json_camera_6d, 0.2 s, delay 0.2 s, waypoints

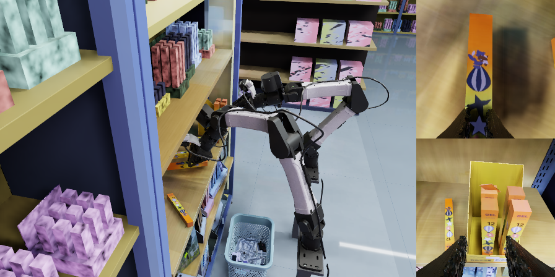R 112 -137 1414, -90 16 40, 25 -56 79, 38. L -68 95 1272, -58 74 33, -19 -53 83, 13. Camera 783, 0 -85 -53
{"right": {"position": [0.112, -0.137, 1.414], "rotation": [-0.355, -0.812, -0.464, 0.250, -0.560, 0.790], "gripper": 0.038}, "left": {"position": [-0.068, 0.095, 1.272], "rotation": [-0.790, -0.418, -0.449, -0.192, -0.526, 0.829], "gripper": 0.013}}

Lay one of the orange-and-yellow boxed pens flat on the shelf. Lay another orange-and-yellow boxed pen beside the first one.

{"right": {"position": [0.074, -0.134, 1.428], "rotation": [-0.350, -0.810, -0.471, 0.238, -0.563, 0.792], "gripper": 0.038}, "left": {"position": [-0.068, 0.110, 1.280], "rotation": [-0.789, -0.423, -0.446, -0.194, -0.516, 0.834], "gripper": 0.000}}
